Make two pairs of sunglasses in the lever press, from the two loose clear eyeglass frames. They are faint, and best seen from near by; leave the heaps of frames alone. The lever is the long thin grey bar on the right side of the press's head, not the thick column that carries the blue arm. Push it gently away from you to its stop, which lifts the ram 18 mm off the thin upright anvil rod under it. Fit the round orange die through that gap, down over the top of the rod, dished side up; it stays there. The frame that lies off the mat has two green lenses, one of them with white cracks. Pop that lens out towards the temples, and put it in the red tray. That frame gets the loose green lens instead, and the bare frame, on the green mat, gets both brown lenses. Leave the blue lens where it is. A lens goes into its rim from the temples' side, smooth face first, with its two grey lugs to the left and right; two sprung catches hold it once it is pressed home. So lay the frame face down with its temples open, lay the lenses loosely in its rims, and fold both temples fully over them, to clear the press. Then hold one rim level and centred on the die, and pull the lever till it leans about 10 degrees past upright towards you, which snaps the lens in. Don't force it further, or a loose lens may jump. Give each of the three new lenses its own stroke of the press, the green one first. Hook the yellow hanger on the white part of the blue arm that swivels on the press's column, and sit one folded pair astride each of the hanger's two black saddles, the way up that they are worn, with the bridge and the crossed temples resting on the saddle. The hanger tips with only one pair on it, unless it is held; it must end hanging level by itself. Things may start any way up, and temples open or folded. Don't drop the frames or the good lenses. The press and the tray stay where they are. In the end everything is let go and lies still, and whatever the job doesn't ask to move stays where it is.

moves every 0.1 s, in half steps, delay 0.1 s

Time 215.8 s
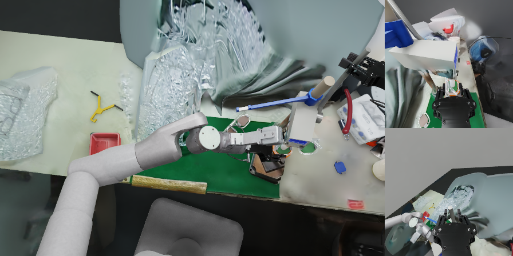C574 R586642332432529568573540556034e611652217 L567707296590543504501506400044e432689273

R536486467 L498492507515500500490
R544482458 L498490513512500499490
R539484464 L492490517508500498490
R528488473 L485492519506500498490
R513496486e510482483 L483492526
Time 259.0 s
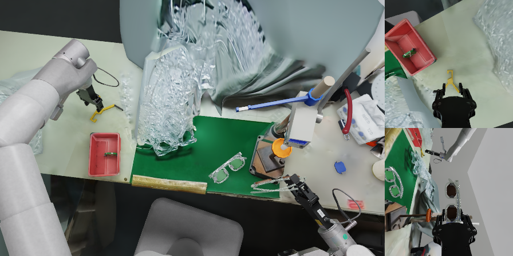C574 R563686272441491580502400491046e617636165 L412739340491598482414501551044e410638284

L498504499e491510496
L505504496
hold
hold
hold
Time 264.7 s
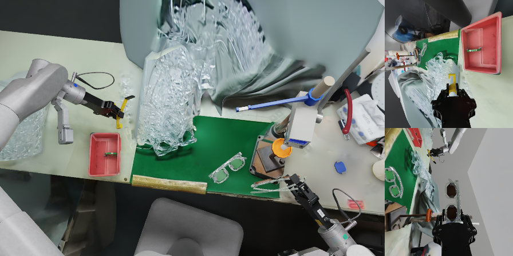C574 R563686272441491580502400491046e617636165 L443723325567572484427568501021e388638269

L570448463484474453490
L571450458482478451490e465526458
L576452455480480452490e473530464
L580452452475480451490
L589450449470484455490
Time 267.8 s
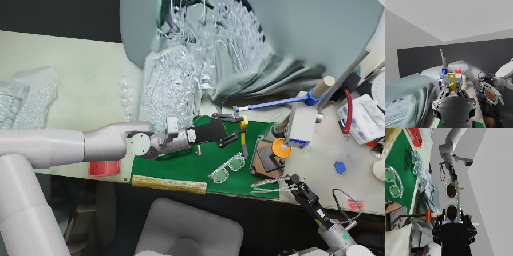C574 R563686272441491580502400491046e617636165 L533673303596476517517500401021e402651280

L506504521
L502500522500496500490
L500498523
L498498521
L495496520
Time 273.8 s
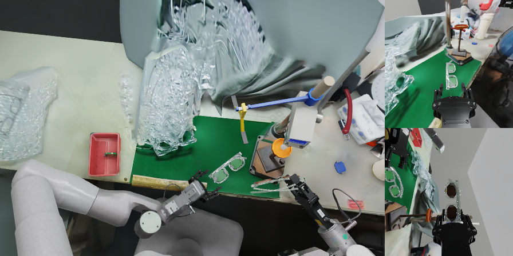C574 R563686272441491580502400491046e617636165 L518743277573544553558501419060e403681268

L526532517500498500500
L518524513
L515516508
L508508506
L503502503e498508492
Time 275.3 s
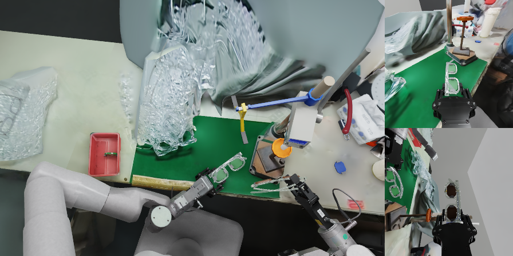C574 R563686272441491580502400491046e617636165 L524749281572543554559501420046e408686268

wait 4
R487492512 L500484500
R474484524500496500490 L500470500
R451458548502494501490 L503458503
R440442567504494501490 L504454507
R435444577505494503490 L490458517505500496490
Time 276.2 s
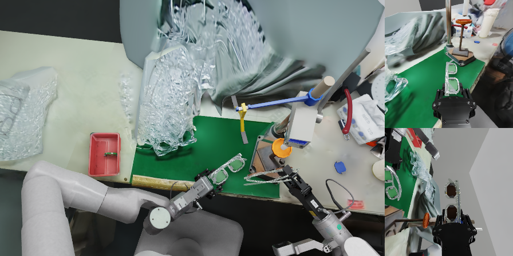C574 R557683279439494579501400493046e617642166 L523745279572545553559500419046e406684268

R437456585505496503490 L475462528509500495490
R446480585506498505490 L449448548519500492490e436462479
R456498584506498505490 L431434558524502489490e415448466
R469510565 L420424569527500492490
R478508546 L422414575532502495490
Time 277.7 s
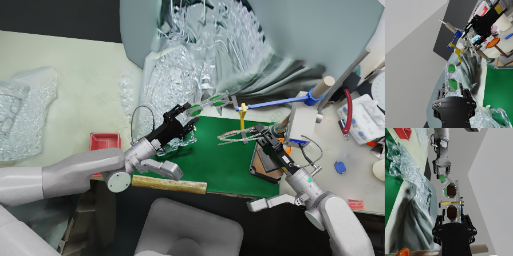C574 R542681304437492577503400491046e611673179 L502687318577499564537582457045e380657259

L552452529550504529490e530520531
L553462526551502531490e534522532
L552486520544500531490
L550498515540500530490
L538502510528500523490
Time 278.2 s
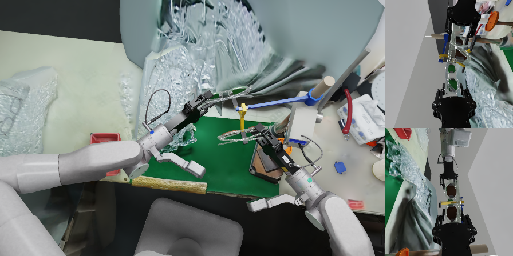C574 R542681304437492577503400491046e611673179 L515680324579495561509600497045e388661267

L527502507519500515490
L514498504510500507490
L507494502
L502490501
L502490501
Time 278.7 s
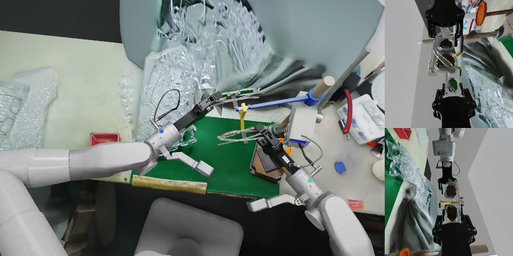C574 R542681304437492577503400491046e611673179 L519682325579496561498600508045e392661271

L502492501
L502492501
L502494499
L502496499
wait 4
R506506500502500499490 L504504501500504500490
R515512502504500501490 L507510502501508498490
R513516502 L505516503
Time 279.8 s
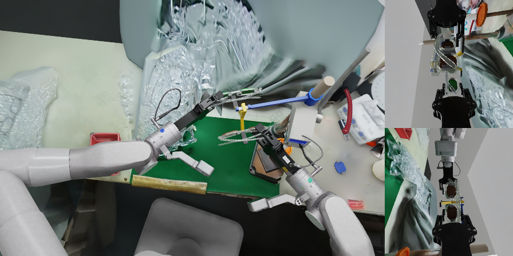C574 R543681304437491577502401490046e611673179 L520681325580495559499600509045e393661271

R504520501 L501524502
R498522499 L501528498
R498524499 L499528498
R498524499 L499528498
R498524499 L499528498
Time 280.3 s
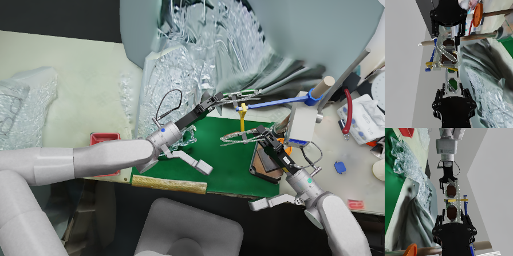C574 R544686304437490577502401489046e610675179 L520685326581494558500599510045e394663271

R498522499 L501526496
R499520498 L501526496
R499516498 L501522498
R498514501 L499518498
R498512499 L499516498
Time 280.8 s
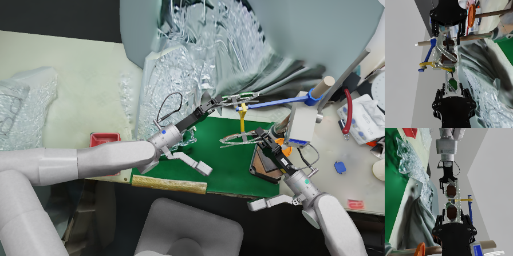C574 R544691304437490577503401489046e609677180 L520690326581494558500599510045e395665271

R498510499 L499516498
R498506499 L501512496
L501508496
L499506498
L499506498
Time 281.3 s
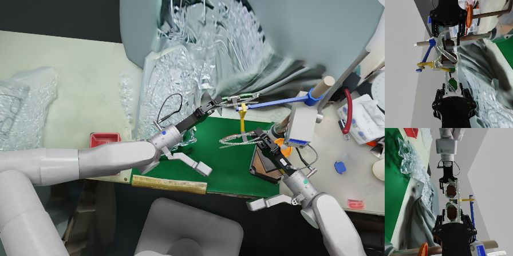C574 R544692304437490577503401489046e608677180 L520692326581494558500599510045e395666271

L499506498
L501504496
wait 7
R500498500 L500498500
R500494500 L500494500
R501496504 L499496504
R500498508 L498496509
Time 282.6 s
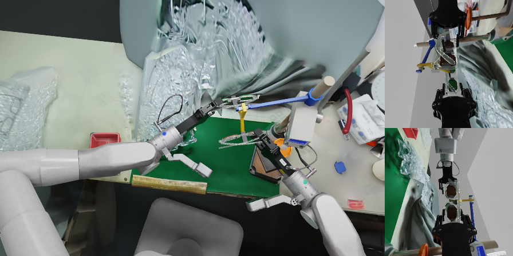C574 R543692304437490577503401489046e608677180 L521692325581495558500600509045e395666271

R500498508 L498496509
R499496504 L500494506
R501500502 L499500504
R501504502 L499504504
L501504502
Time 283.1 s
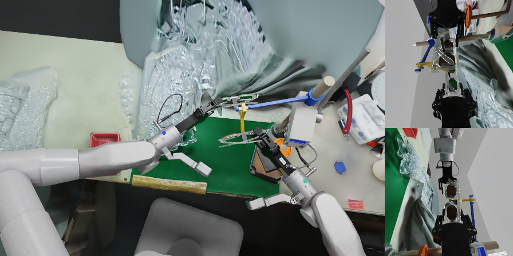C574 R543692305437490577503401490046e608678181 L520692326581495558500600509045e395666271

hold
hold
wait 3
R500500500500500500519 L498500501498500501519
R500500500500500500519 L498500501498500501519
R500500500500500500516 L500500500500500500516
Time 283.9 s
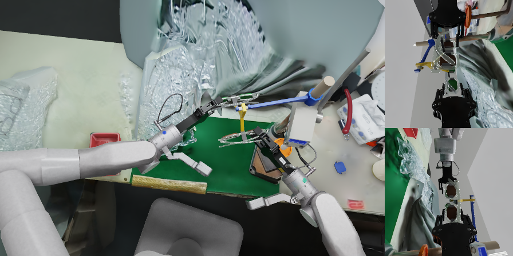C574 R543692305437490577503401489053e608678181 L521693326581495558500600509053e396666272

L501498502
hold
hold
hold
hold
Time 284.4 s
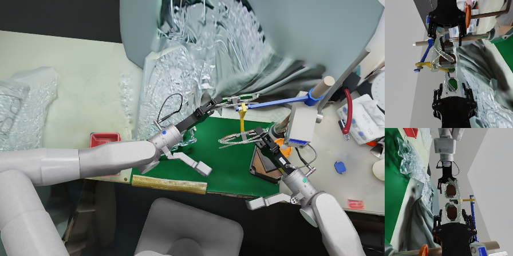C574 R543692305437490577503401489063e608678180 L520693326581495558500600509063e395666271

hold
R508500491 L490500493
R515502481 L481500485
R523506472 L471502479
R528506469 L466508475
R538506458 L453508468
R545508447 L445510460
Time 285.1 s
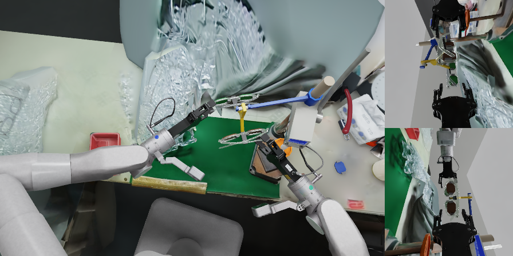C574 R548693299437489577503401489063e610673176 L514692322581494558501600510063e390664268

R538512453 L450510465
R531512462 L462510471
R515504479 L480506483
R507502494 L493504492
L499502496
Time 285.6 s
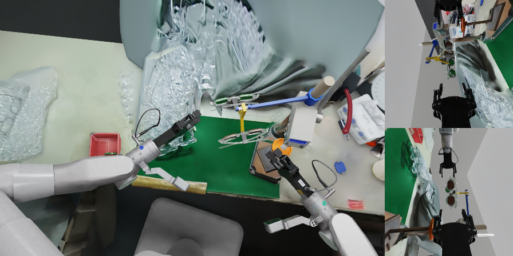C574 R555694291437490577503401489063e613665170 L505693316581494558500600509063e383660262

hold
hold
hold
hold
hold
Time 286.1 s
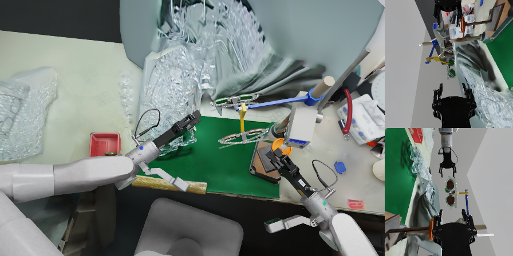C574 R555694291437490577503401489063e613665170 L505693316581494558500600509063e383660262

hold
hold
hold
hold
hold
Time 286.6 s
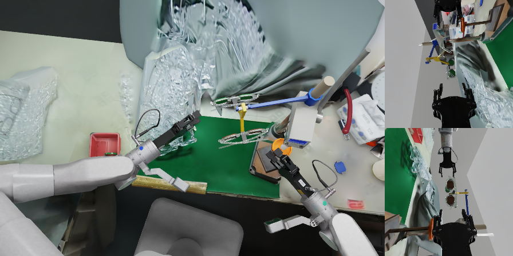C574 R555694291437490577503401489063e613665170 L505694316581495558500600509063e383660262

hold
hold
hold
hold
hold
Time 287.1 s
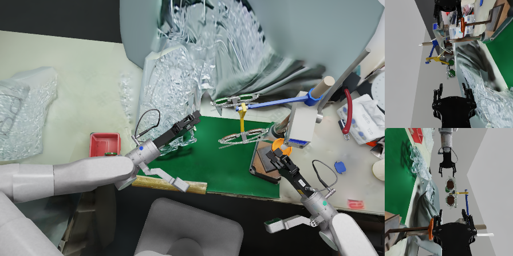C574 R555694291437490577503401489063e613665170 L505694316581495558500600509063e383660262

done
